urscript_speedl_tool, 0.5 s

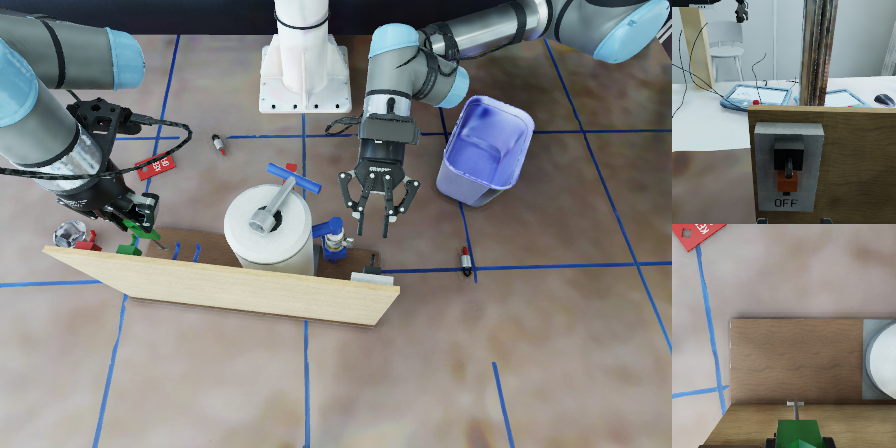R -302 544 248, 0 100 0, 99 0 -10, 35. L 83 561 251, -9 50 -86, -99 0 10, 38. Camera 817, 3 91 42, 100 -4 0

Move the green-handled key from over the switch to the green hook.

speedl(in_tool([-0.020, -0.002, 0.003, 0.03, -0.02, 0.00]), a=5) # right
rq_move(255) # right
speedl(in_tool([0.000, 0.000, 0.000, 0.00, 0.00, 0.00]), a=5) # left
rq_move(146) # left
